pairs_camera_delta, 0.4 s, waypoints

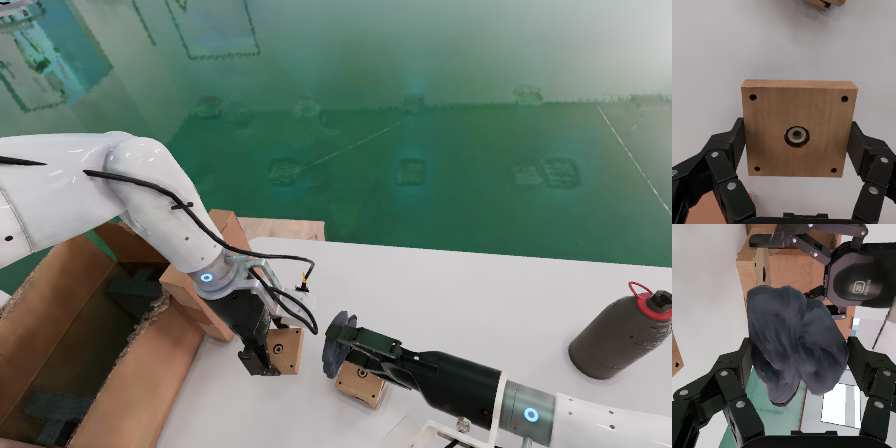R 4 189 551, -84 -12 53, -32 -69 -65, 73. L -103 230 630, 23 68 70, -9 73 -68, 79. Camera 712, -12 -65 -75

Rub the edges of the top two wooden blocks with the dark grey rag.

R: position x=-2 y=+1 z=-1 rotation rx=-0.2 ry=-0.4 rz=+0.3 grip=-41 | L: position x=-17 y=+20 z=+44 rotation rx=-0.6 ry=-14.5 rz=-8.1 grip=-41
